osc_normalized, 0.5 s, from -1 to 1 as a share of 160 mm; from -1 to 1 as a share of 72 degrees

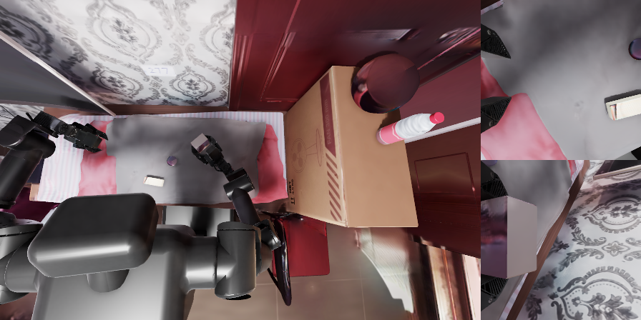R 404 -62 139, 65 62 -43, 69 -72 0, 76. L 362 377 199, -4 -8 -100, -92 40 0, 49. Camera 146 -196 1165, 16 -8 -98, 2 -100 8

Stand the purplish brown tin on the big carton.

[0.138, -0.593, 0.610, -0.015, 0.014, -0.162, 0.32, 0.000, 0.000, 0.000, 0.000, 0.000, 0.000, 0.02]
